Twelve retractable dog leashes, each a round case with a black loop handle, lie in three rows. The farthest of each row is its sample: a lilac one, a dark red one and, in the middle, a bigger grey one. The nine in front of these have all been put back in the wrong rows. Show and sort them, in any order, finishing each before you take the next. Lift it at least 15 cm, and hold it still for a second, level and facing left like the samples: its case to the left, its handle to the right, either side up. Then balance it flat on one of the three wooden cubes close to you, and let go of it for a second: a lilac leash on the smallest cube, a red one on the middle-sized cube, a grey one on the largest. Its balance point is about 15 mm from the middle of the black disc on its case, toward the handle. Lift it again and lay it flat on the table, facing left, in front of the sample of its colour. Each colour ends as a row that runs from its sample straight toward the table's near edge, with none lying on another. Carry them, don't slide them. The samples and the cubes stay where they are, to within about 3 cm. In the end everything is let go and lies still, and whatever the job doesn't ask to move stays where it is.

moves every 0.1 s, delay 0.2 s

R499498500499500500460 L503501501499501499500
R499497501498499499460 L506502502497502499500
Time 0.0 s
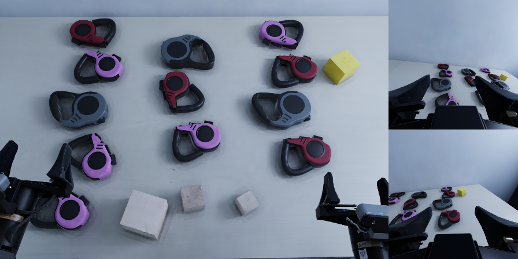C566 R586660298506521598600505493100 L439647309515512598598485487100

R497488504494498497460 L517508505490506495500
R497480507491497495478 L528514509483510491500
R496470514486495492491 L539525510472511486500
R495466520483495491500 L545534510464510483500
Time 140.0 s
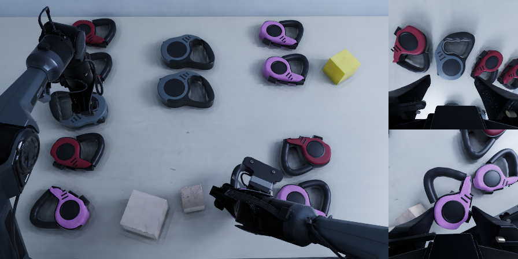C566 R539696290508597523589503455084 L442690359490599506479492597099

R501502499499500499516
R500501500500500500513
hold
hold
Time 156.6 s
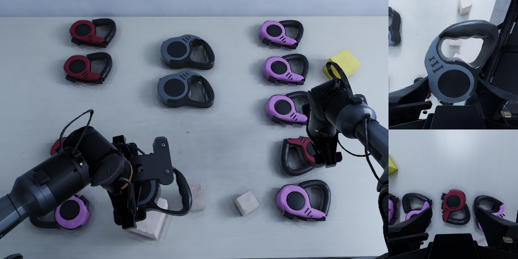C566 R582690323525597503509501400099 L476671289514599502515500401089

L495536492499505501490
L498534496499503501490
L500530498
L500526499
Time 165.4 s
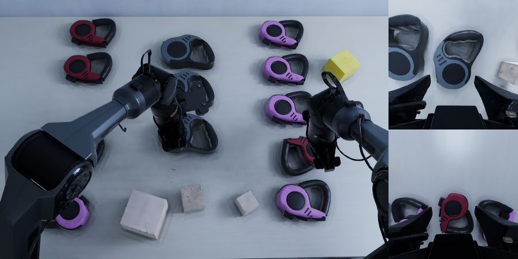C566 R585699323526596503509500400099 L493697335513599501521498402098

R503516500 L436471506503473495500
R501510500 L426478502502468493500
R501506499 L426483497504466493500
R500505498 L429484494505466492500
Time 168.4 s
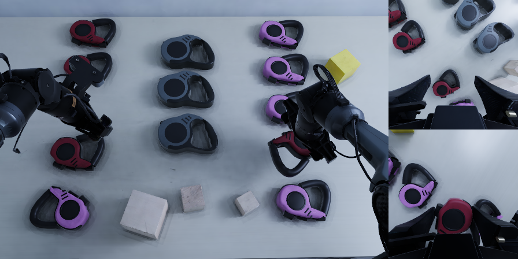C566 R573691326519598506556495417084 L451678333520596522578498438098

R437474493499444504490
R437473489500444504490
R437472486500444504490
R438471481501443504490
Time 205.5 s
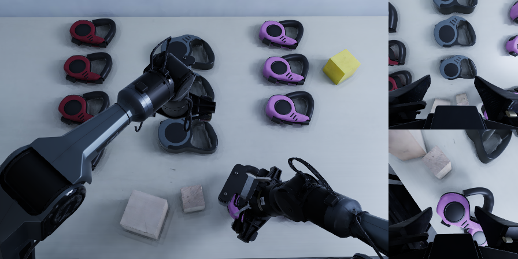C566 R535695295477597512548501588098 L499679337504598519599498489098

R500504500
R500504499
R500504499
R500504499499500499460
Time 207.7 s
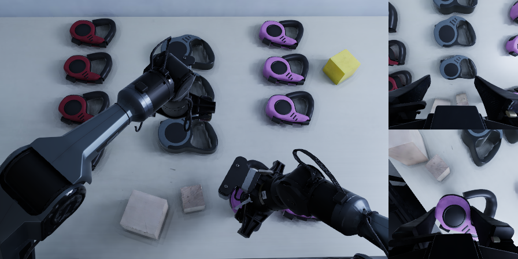C566 R536687297479597512553501585075 L499679337504598519599498489098

R550507572504549501490
R556510569505549502490
R558511564506547502490
R548517549506536502490
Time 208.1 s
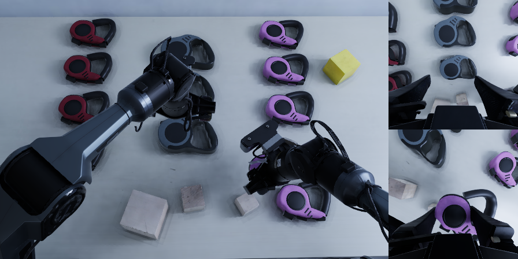C566 R551689314488597521586500551075 L499679337504598519599498489098

R537524536505527501490
R521527523505515501490
R511529514503507500490
R505523508502502500490
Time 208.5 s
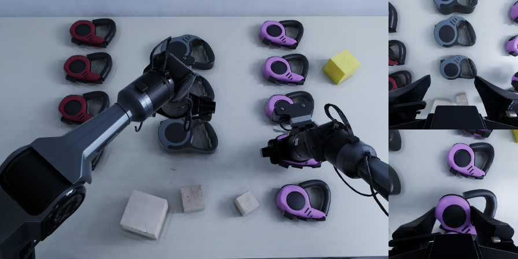C566 R567698327498596527599499512075 L499679337504598519599498489098

R503517507
R503509506
R502503506
R502499505
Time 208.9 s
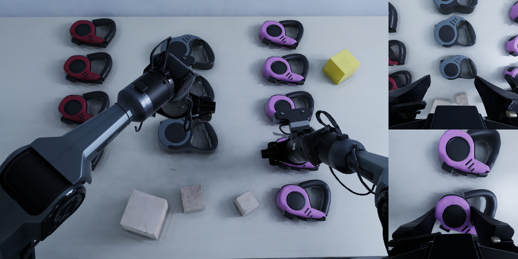C566 R568706328498596527599499510075 L499679337504598519599498489098

R502498505
R502498504
R502497504
R502498504502501501525
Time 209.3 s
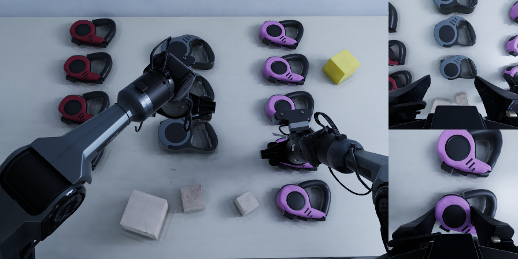C566 R568707328498596528599499510075 L499679337504598519599498489098

R502498503501501501525
R502498502501500500521
hold
hold
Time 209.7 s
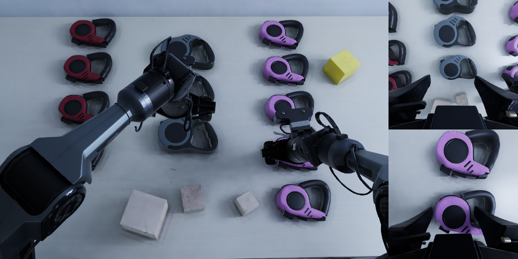C566 R569707329498596529600499510097 L499679337504598519599498489098

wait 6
R499496499
R498492497
R499479494
R498466492
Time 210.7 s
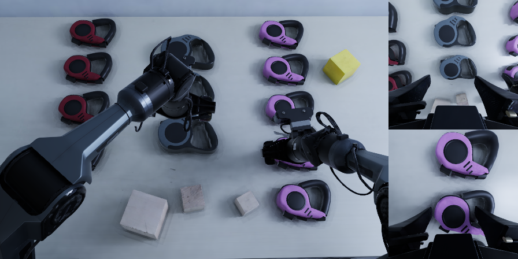C566 R569706329498596529600499510098 L499679337504598519599498489098

R498456489
R498451489
R498455490
R499460490
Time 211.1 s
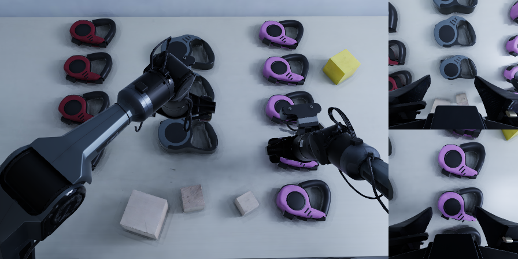C566 R570695326499595530600499508098 L499679337504598519599498489098

R498473493
R497483496
R496492498
R496496500
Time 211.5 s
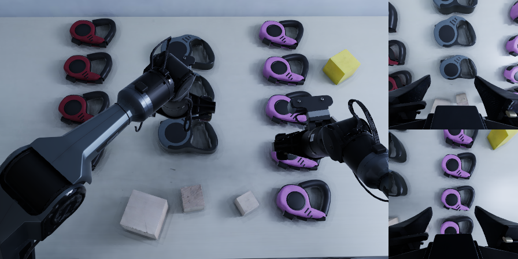C566 R570683324499596529600499508098 L499679337504598519599498489098

R496497501
R496498502
R496498502
R496498502
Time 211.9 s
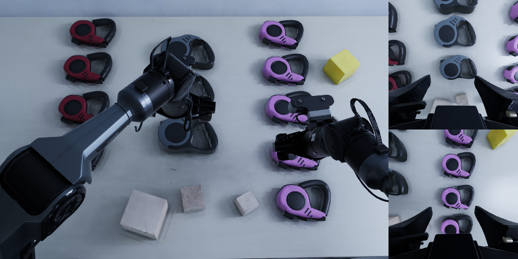C566 R570682323499596529600499508098 L499679337504598519599498489098

R497498501
R498499500
hold
hold
hold
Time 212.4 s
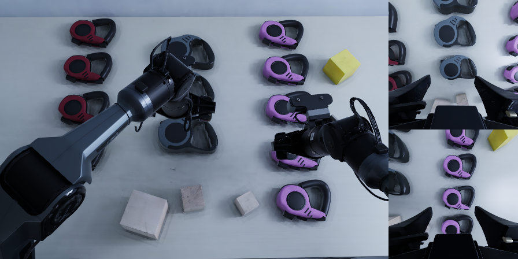C566 R569682324498596529600499509098 L499679337504598519599498489098

hold
hold
hold
hold
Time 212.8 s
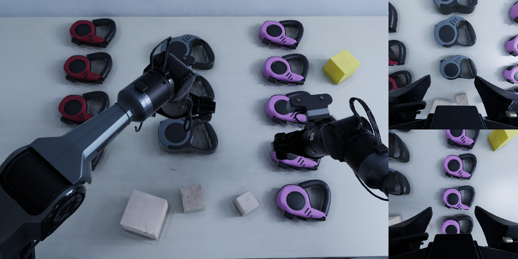C566 R569682324498596529600499509098 L499679337504598519599498489098

hold
hold
hold
hold
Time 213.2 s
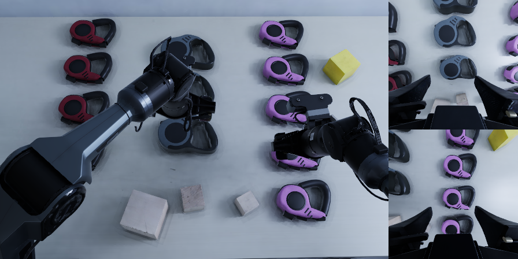C566 R569682324498596529600499509098 L499679337504598519599498489098

hold
hold
hold
hold
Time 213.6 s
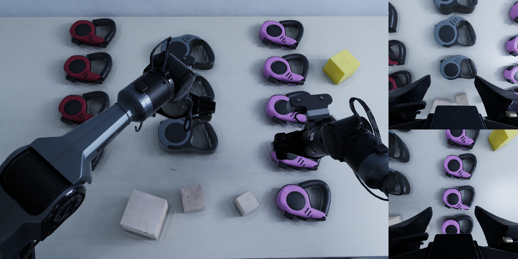C566 R569682324498596529600499509098 L499679337504598519599498489098

done
